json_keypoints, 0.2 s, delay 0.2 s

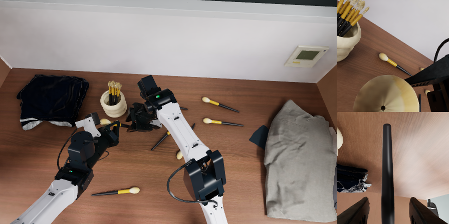R 399 100 158, -8 63 -77, -97 -23 -9, 39. L 386 146 189, 89 -31 -34, -2 -76 65, 13. Camera 65 -45 903, 47 0 -88, 5 -100 2
{"right": {"points": [408.1, 24.0, 250.7, 427.4, 106.7, 161.0, 370.6, 93.3, 155.6]}, "left": {"points": [279.9, 183.4, 230.4, 386.1, 133.9, 199.9, 386.6, 158.7, 178.8]}}

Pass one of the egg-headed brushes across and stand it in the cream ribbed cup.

{"right": {"points": [366.6, 27.0, 257.4, 383.2, 104.7, 162.6, 326.1, 86.9, 157.1]}, "left": {"points": [322.9, 203.6, 277.8, 425.8, 157.7, 234.0, 426.2, 182.4, 218.6]}}
